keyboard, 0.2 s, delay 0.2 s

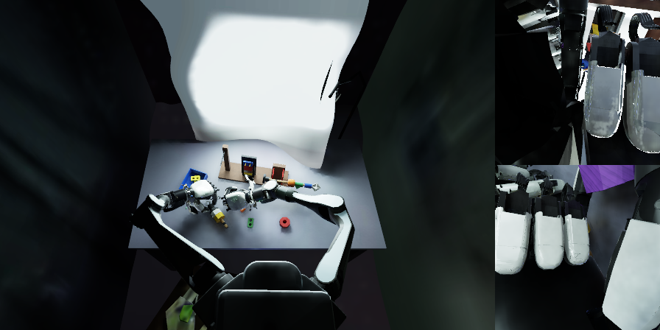R -63 1213 557, -10 97 22, 91 0 41, 44, tips 42 111 74, 46 40 80, 22 79 11, 36 77 -2, 48 77 -19. L -172 1223 500, 47 77 -43, 71 -3 71, 25, tips 21 -98 80, 21 -46 81, 16 -73 18, 32 -72 8, 49 -71 -4. Camera 1248, 0 86 51, 100 0 0

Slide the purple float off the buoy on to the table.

R> x14 L> x15
